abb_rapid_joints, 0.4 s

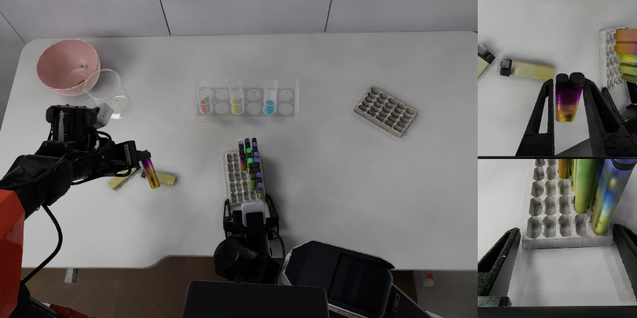R joints 69 127 -42 -51 -55 33, 277 10 14, 92 14 -36, 14 -99 -2, 78. L joints -5 97 -58 17 -28 -21, 336 220 111, 43 -50 -75, -2 -84 55, 22. Camera 8 -15 868, 40 5 -92, 3 -100 -4
T_ROB_R: MoveAbsJ [69.2,127.3,-42.5,-50.7,-55.0,32.6], vmax, fine, tool0;
T_ROB_R: g_MoveTo 77.5;
T_ROB_L: MoveAbsJ [-4.7,97.5,-58.2,16.7,-27.8,-20.8], vmax, fine, tool0;
T_ROB_L: g_MoveTo 21.8;

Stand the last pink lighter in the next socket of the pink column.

T_ROB_R: g_MoveTo 66.0;
T_ROB_L: MoveAbsJ [-9.4,96.6,-52.5,5.3,-32.2,-11.3], vmax, fine, tool0;
T_ROB_L: g_MoveTo 0.0;
